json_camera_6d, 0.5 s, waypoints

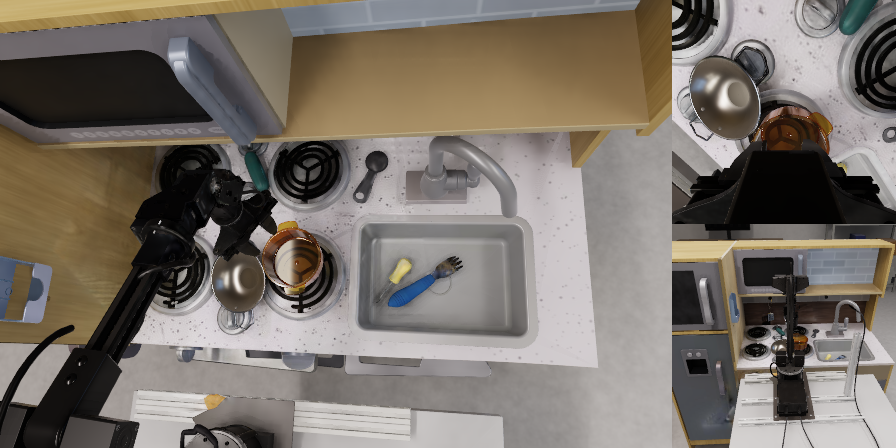R -103 16 632, 23 34 91, 62 -77 13, 27. Camera 767, -18 -26 -95
{"arm": {"position": [-0.103, 0.016, 0.632], "rotation": [-0.749, -0.540, 0.385, 0.623, -0.771, 0.131], "gripper": 0.027}}

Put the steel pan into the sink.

{"arm": {"position": [-0.140, 0.026, 0.673], "rotation": [-0.861, -0.328, 0.389, 0.439, -0.865, 0.243], "gripper": 0.026}}
